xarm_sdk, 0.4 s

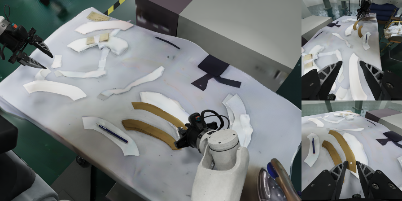R 462 -185 69, 31 65 -69, 90 -43 0, 27. L 368 337 151, 23 -69 -68, -95 -31 0, 50. Camera 43 -345 945, 43 31 -85, 58 -82 0
right.set_servo_cartesian([461.6, -185.1, 68.8, -179.8, -46.5, 64.2])
right.set_gripper_position(274)
left.set_servo_cartesian([368.1, 336.7, 151.2, -179.7, -46.9, -72.3])
left.set_gripper_position(515)

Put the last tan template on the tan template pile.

right.set_servo_cartesian([420.6, -184.7, 33.6, -179.8, -46.0, 69.6])
right.set_gripper_position(143)
left.set_servo_cartesian([368.0, 336.7, 151.1, -179.7, -46.9, -72.3])
left.set_gripper_position(521)
